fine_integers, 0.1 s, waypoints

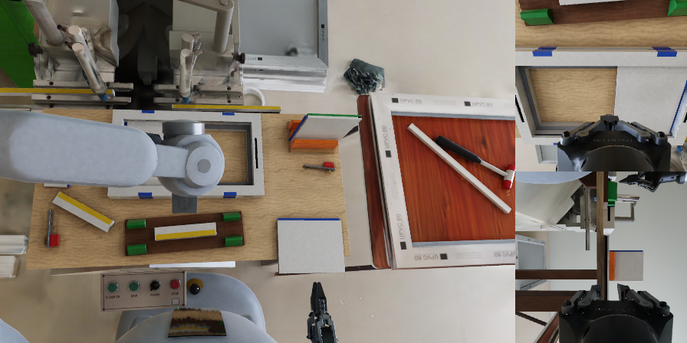R 131 -260 209, 100 6 -1, 1 -1 100, 26. L 415 35 263, 37 2 -93, -5 100 0, 0. Camera 142 9 1068, 27 -15 -95, 0 -99 16
13098,-25988,20870,11906,12534,12562,2581,41465,3491,26340,-680,27588,198,0

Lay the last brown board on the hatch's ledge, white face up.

13108,-25821,20543,11863,12391,12477,2600,41498,3516,26362,-664,27542,189,0
